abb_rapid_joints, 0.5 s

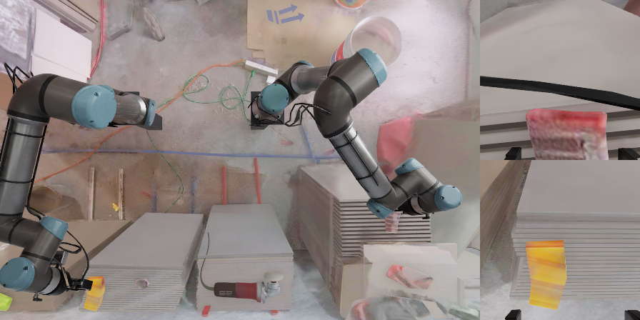R joints 75 -82 85 -122 -80 -12, 686 -357 186, 51 4 -86, 0 100 4, 80. L joints 130 -71 88 -120 -101 46, 458 841 24, 30 -1 -95, 11 99 2, 77. Camera 245 186 1183, 0 2 -100, 1 100 2
T_ROB_R: MoveAbsJ [74.6,-82.2,85.2,-121.8,-80.5,-12.3], vmax, fine, tool0;
T_ROB_R: g_MoveTo 80.4;
T_ROB_L: MoveAbsJ [130.1,-71.5,88.1,-119.6,-101.5,45.5], vmax, fine, tool0;
T_ROB_L: g_MoveTo 76.7;

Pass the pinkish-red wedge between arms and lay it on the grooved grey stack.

T_ROB_R: g_MoveTo 81.1;
T_ROB_L: MoveAbsJ [130.1,-71.2,88.2,-120.0,-101.5,45.5], vmax, fine, tool0;
T_ROB_L: g_MoveTo 76.3;
